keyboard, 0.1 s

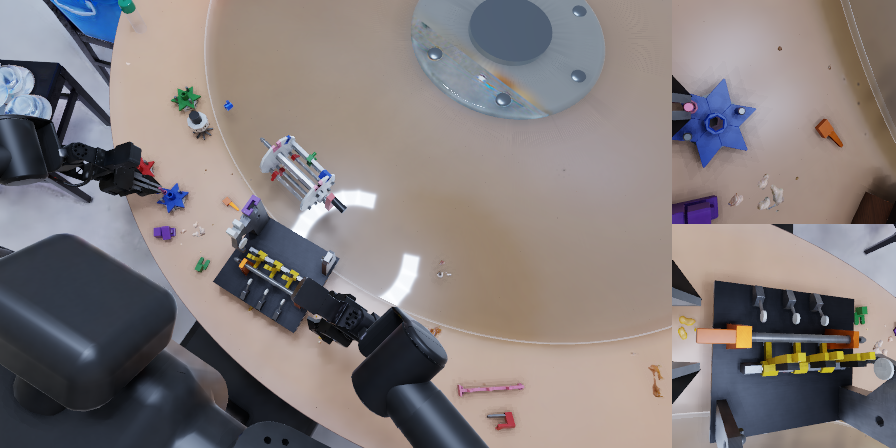R -30 857 87, -43 87 26, 51 0 86, 43. L -457 956 397, 48 88 2, 4 0 -100, 6. Camera 1010, 0 95 30, 100 0 0

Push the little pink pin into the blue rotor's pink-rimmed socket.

L> f2 x6
